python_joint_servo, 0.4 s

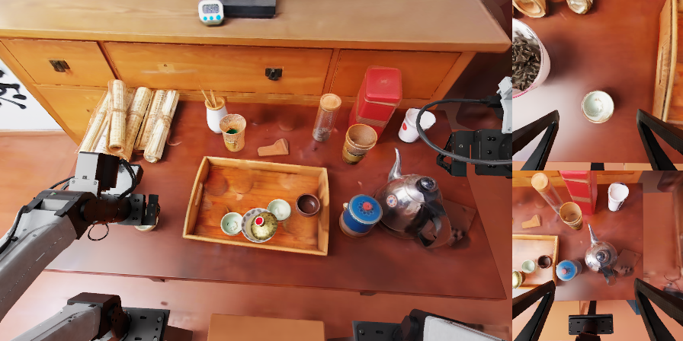R joints -12 76 98 -85 -6 -10, 268 -349 312, 47 0 -88, -1 -100 -1, 98. L joints -1 63 38 -41 -1 -2, 246 308 89, 41 1 -91, 1 -100 -1, 97. Camera -17 -1 709, 53 4 -85, 5 -100 -1
right.servo_j([-0.211, 1.325, 1.706, -1.477, -0.102, -0.177])
right.gripper.move(0.098)
left.servo_j([-0.026, 1.093, 0.667, -0.722, -0.025, -0.029])
left.gripper.move(0.097)

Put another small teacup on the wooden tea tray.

left.servo_j([-0.020, 1.148, 0.616, -0.648, -0.008, -0.011])
left.gripper.move(0.098)
